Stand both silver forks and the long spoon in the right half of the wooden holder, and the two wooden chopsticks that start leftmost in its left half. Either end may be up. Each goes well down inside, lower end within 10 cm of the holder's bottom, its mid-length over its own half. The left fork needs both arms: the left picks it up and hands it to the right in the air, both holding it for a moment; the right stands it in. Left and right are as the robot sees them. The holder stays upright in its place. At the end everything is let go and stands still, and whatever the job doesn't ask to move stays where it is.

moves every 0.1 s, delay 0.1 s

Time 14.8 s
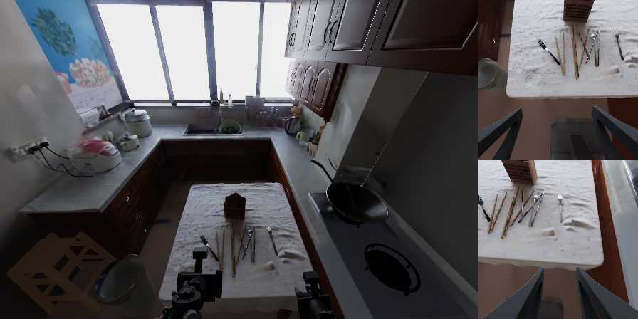C534 R559683309493567574599500510040e575643161 L471661311499579561600500501089e423646186 E500533

B520503500
B520503500
B520503500
B520503500
B520503500
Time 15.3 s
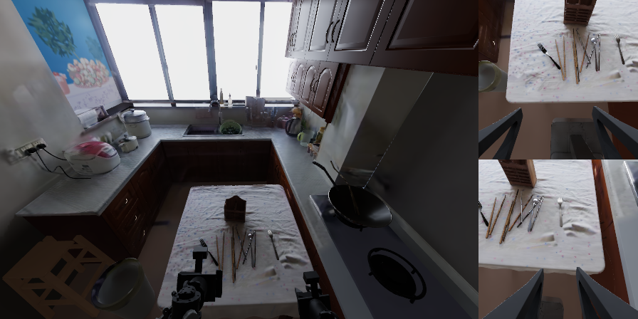C533 R561686311492567573599500511040e578645163 L472664312499579561600500502089e426648186 E500533

B520503500
B519503500
B519503500
B519503500
B519503500
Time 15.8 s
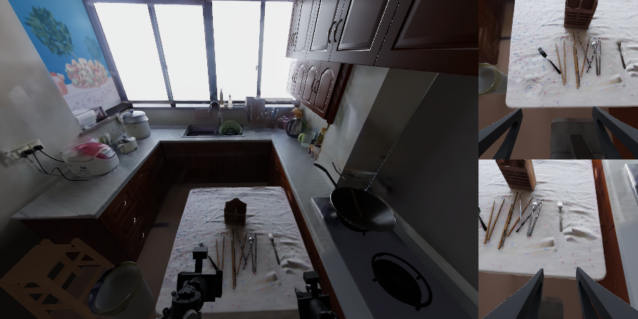C534 R557682309492567573599500512040e575642162 L469661311499579561600500503089e423645185 E500533

B520503500
B520503500
B520503500
B520503500
B520504500
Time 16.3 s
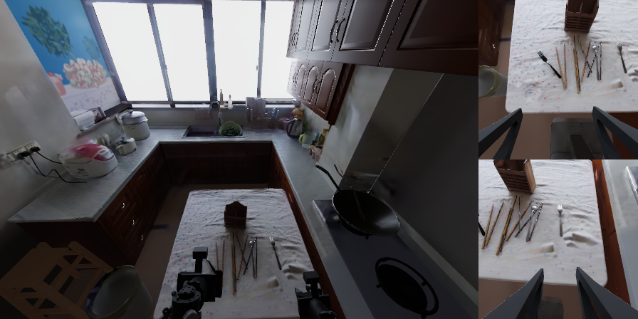C534 R559686307492567574599500511040e575646159 L471664309499579561600500502089e423649183 E500533

B520504500
B520503500
B519503500
B519503500
B519503500
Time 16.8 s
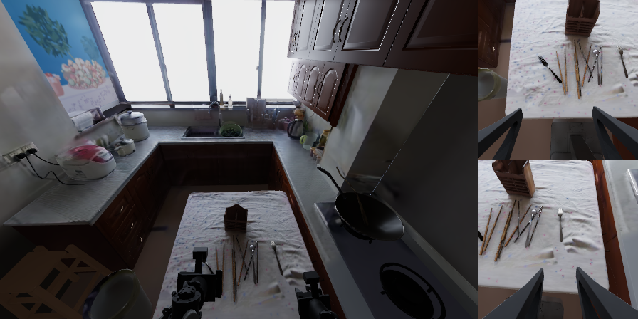C534 R560688311493567574599500510040e575648163 L471667313499579561600500501089e423651188 E500533

B520503500
B520503500
B520503500
B520503500
B520503500
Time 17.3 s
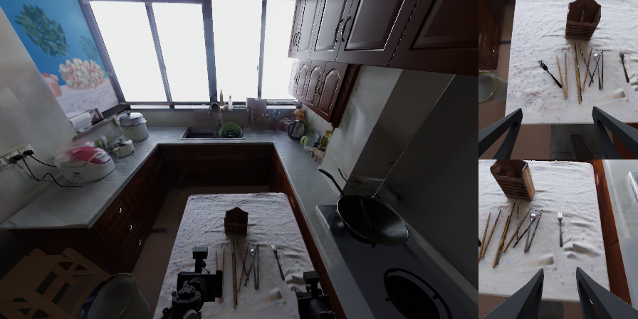C534 R558685309493567574600500510040e573645161 L470663312500579561600500501089e421648186 E500533

B520503500
B519503500
B519503500
B519503500
B519503500
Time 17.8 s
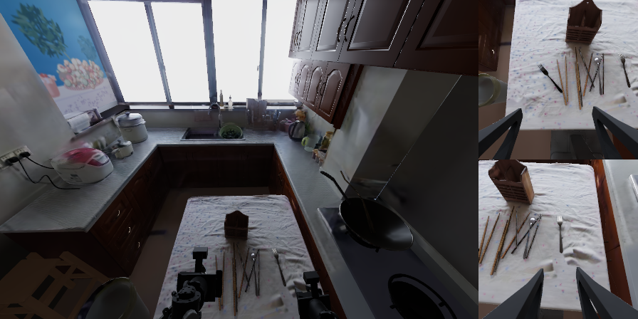C533 R559684311492567574599500511040e575644163 L471662312499579561600500502089e423647187 E500533

B520503500
B520503500
B520503500
B520503500
B520503500
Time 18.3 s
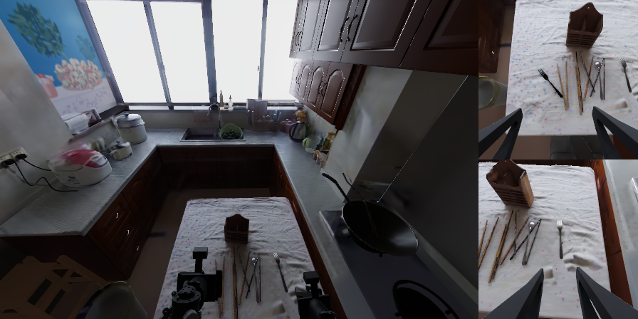C534 R562681309493567574599500510040e578641161 L474660311500579561600500501089e426644186 E500533

B520503500
B520504500
B520504500
B519504500
B519503500
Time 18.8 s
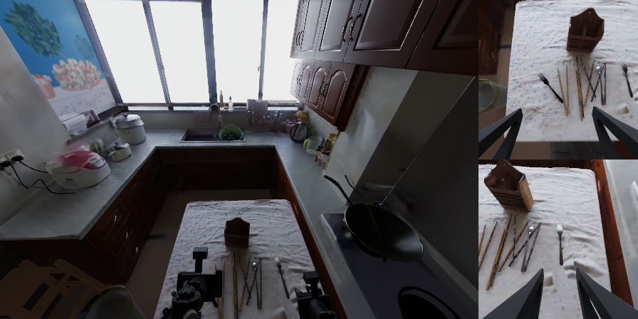C534 R559684309493567574599500510040e575644161 L471663311499579561600500501089e423647186 E500533

B519503500
B520503500
B520503500
B520503500
B520503500
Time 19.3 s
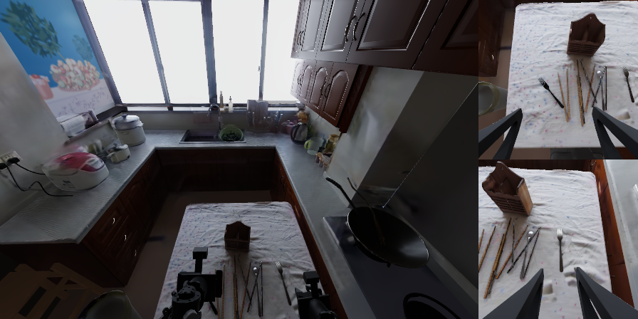C534 R562684310492567574599500511040e578644162 L474662312499579561600500502089e426647186 E500533

B520503500
B520503500
B515503500
B509502500
B505502500
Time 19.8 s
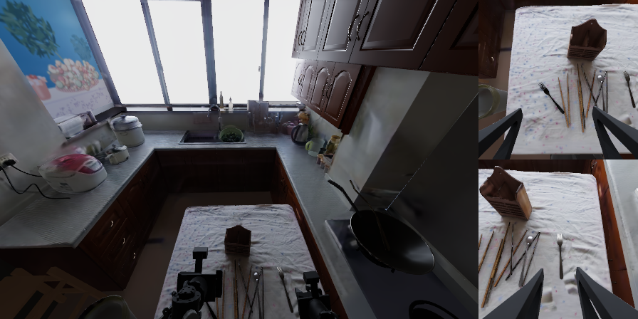C534 R557683308494567574600500509040e570643159 L469661311500579561600500500089e419646186 E500535

hold
hold
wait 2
E500608
E500608
E500562
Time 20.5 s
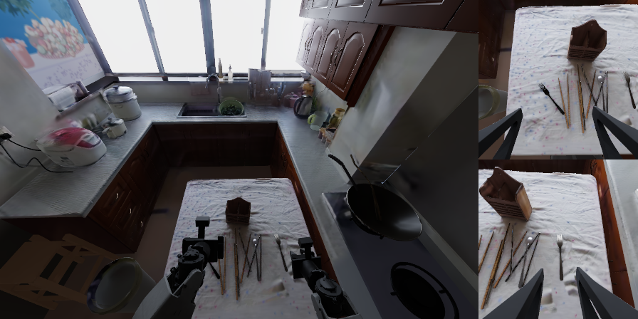C543 R557682308493567574599500510040e573642161 L469661311499579561600500501089e421645185 E500545

E500512
hold
hold
R499508507497500500500 L501512502498499500493
R498517515493499499500 L502525504497498500493
R498521522492499499500 L503535505495497499484
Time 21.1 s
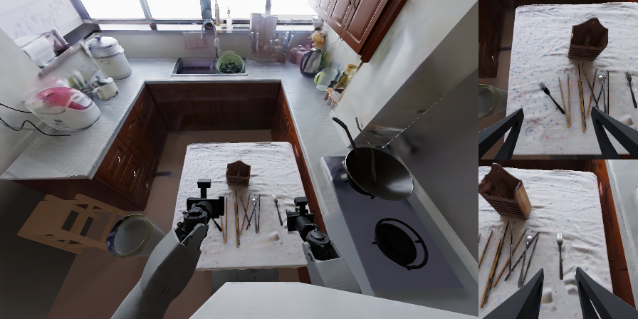C555 R559682309494571570599499510040e574639164 L471661311498581559600501502082e423640186 E500555

R498519526493499499500 L503535506495497499488
R498520524492500499500 L503533507495497499495
R497521523491499499500 L504534507495497499489
R496521524492499500500 L503534507496497499488
R496520524492499500500 L503534507496497499493
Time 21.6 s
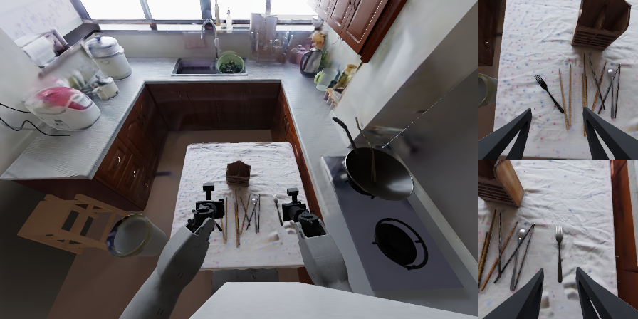C555 R558693320494581558599499512040e576645181 L472679313497586551600499507058e427643189 E500555

R497521524492500499500 L502534506495497499488
R498521524492499498500 L503534507495497499488
R508524525490499496500e573496560 L505533507496497499494
R512528529489499495500e564493567 L505534507496497499488e517505510
R511528532489499496500e551492570 L504534507495497499488e518506511
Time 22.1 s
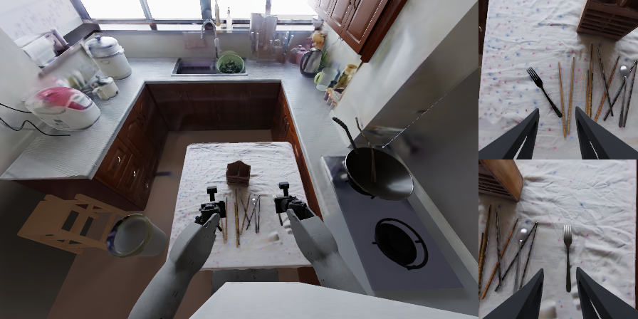C555 R554704328493588547599501513040e589647200 L473697316495590544599500512040e432645194 E500555

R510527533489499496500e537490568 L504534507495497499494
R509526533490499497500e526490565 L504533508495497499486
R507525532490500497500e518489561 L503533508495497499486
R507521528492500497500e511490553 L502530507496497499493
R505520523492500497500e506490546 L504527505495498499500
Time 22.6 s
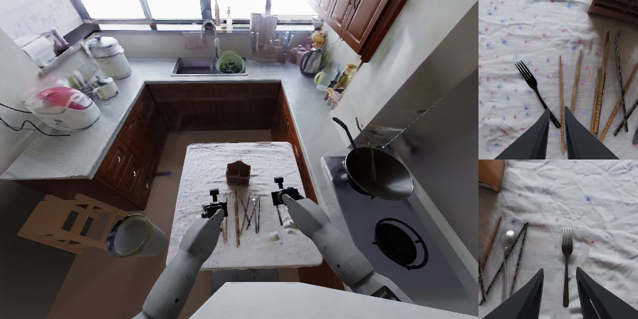C555 R553717337494595531599501515040e601644223 L473715319494593536598500518019e438647200 E500555

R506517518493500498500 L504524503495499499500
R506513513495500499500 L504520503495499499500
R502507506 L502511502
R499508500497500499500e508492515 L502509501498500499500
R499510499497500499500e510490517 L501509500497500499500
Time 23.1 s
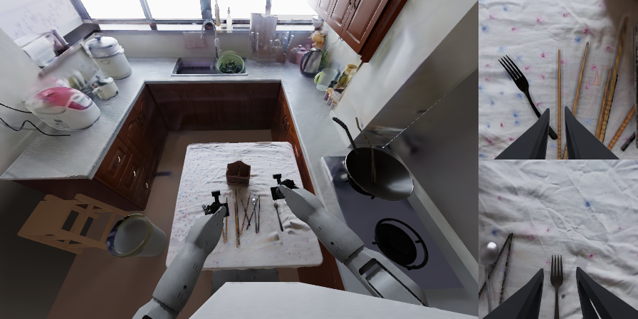C555 R554725341496597522599500515040e602642236 L474723320494595530598500519019e442649205 E500555

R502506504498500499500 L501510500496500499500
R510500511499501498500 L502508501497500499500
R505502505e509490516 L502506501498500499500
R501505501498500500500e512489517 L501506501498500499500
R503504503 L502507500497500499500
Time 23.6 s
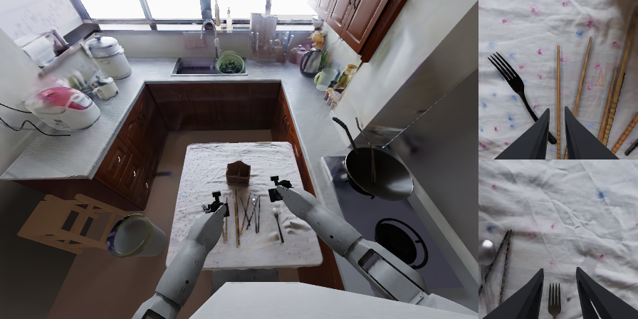C555 R552729340495598517599502516040e605639242 L474728320495597525598500519019e443649207 E500555

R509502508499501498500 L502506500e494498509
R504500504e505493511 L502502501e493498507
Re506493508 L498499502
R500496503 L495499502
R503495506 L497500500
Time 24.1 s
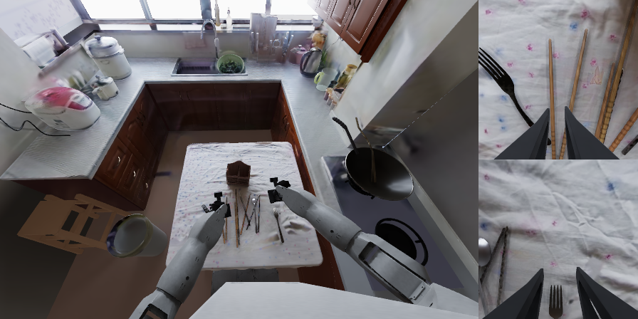C555 R554731341497599516599501515040e607637246 L476730319497597523598499518019e442649209 E500555

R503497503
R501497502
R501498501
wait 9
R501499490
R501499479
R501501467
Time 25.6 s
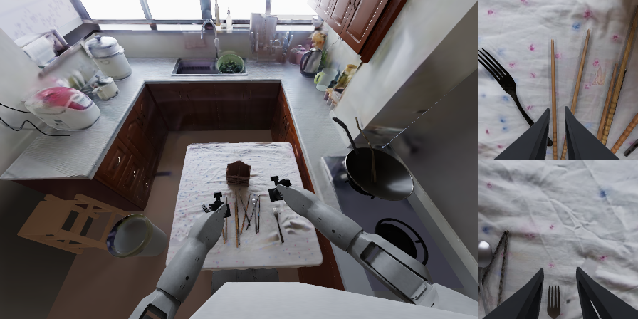C555 R554728341497598519599500514040e609636245 L476730319497597523598499518019e442649209 E500555

R502505461e524493484
R501505464e525490489
R505500483
R507494496
R502497490
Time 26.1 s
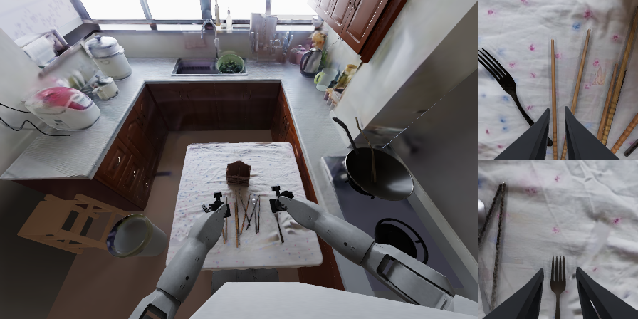C555 R556730328498599517599500514040e617635239 L476730319497597523598499518019e442649209 E500555

R498500484e513491500
R499503482e514490502
R503500489
R505495499
R501497496
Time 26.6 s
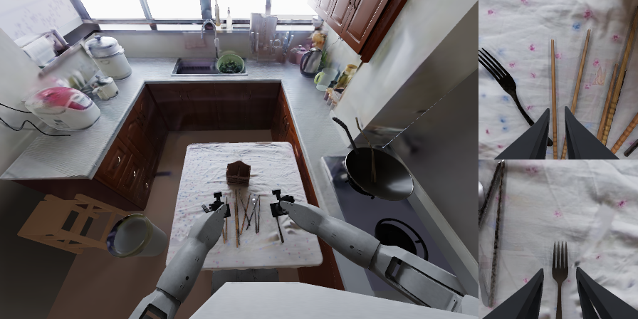C555 R555730323497599517599500514040e621632238 L476730319497597523598499518019e442649209 E500555

R500500491e508493502
R499501490e509492504
R501500493
R503496502
R500497503
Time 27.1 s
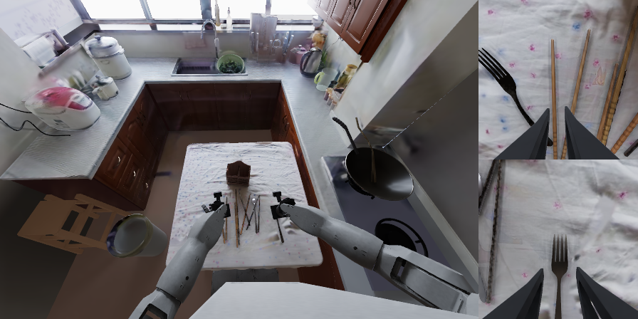C555 R556730320498599517599500515040e623631239 L476730319497597523598499518019e442649209 E500555

hold
hold
R499500498
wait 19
L499501501
L498504502499499500500
L497505502
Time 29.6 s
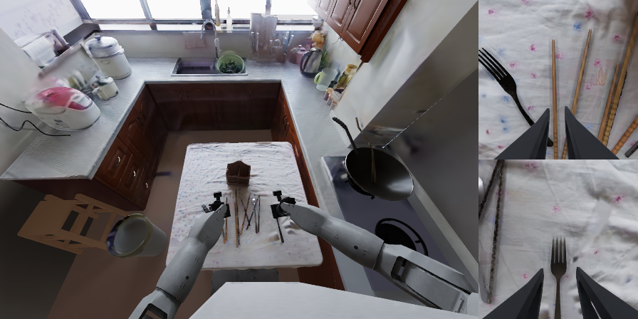C555 R555730320498599517599500515040e623631239 L475731319496597522598500519019e441649210 E500555

L498505503
L499505502e492497506
L499505502e492497507
L498504502
L500503501
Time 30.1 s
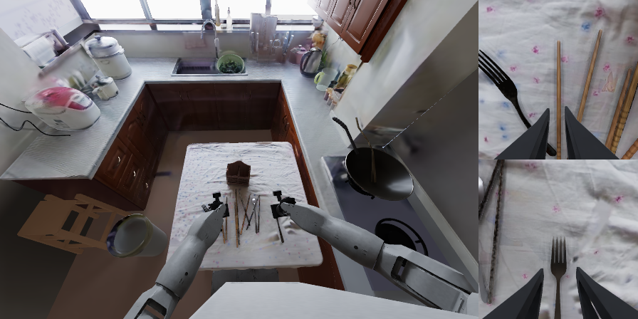C555 R555730320498599517599500515040e623631239 L473735320495598522598500520019e440649212 E500555

L502503500
L502503500
L501503500
L502503500e493497505
L502503500e493497505
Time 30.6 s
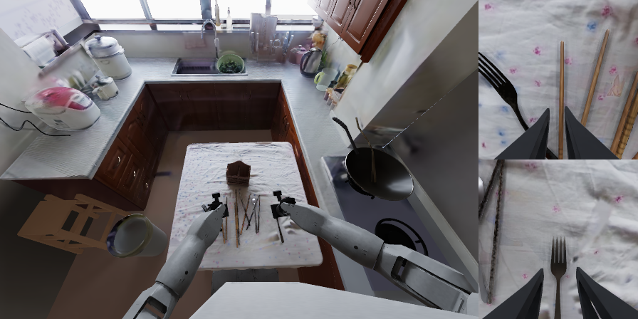C555 R555730320498599517599500515040e623631239 L474737320496597522598500520019e439648213 E500555

L499502501
L499502501
L501503501
L501503500
L501503500
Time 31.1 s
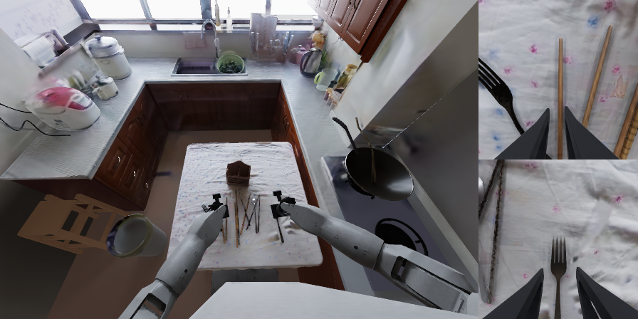C555 R555730320498599517599500515040e623631239 L473739320495598522598500520019e438648214 E500555

L502503501
L500500500
hold
L500500499
hold
L501499499500500500480
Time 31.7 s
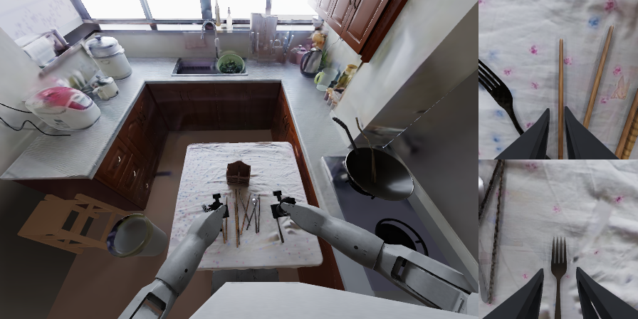C555 R555730320498599517599500515040e623631239 L473739321496597522598500520019e438648215 E500555

L501499499500500500480
L502499499500500500493
L502499500500500500495
L501499500500500500495
L500499500500500500495
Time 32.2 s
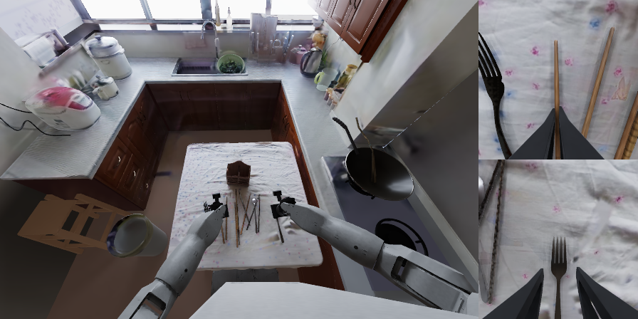C555 R555730320498599517599500515040e623631239 L473739321495597522598500520005e437648214 E500555

L500488500504500501495
L500477500508500502495
L503465505513502502495
L503462508516503503495
L505460517518505502495
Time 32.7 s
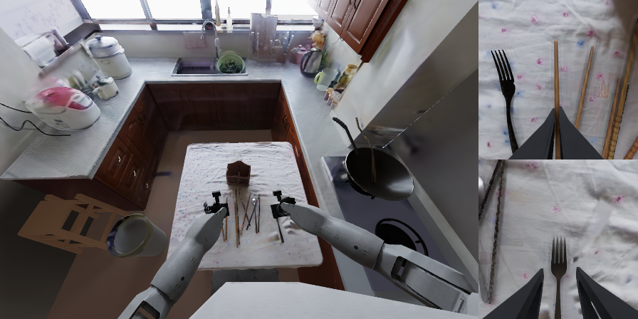C555 R555730320498599517599500515040e623631239 L474727324492592538598500519005e434647210 E500555

L508461523518506501495e491497492
L508462526518507502495e495498495
L510461526518506501495
L512461526517506501495
L509461526517507502495
